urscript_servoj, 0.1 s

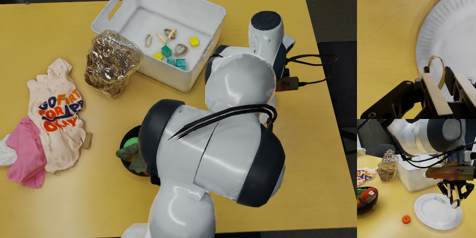R joints -22 13 -12 -123 -15 143 -13, 475 -362 80, -2 -25 -97, 17 95 -25, 26. Camera -2 -5 1014, 40 -5 -92, -14 -99 0
servoj([-0.3845, 0.2334, -0.2135, -2.1506, -0.2538, 2.4940, -0.2271])
rq_move(180)

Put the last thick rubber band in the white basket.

servoj([-0.3822, 0.1851, -0.2115, -2.1489, -0.2486, 2.4227, -0.2442])
rq_move(254)
